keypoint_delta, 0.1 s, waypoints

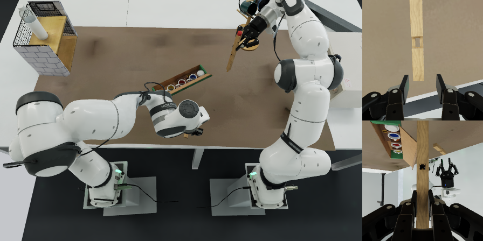R 269 839 763, -71 38 -59, 64 -1 -77, 18. L 34 1021 386, 2 99 12, 95 1 -31, 43. Camera 1079, 0 92 40, 100 0 0

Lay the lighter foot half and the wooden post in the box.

R499499500513501486491502513 L492506503498499506506500501
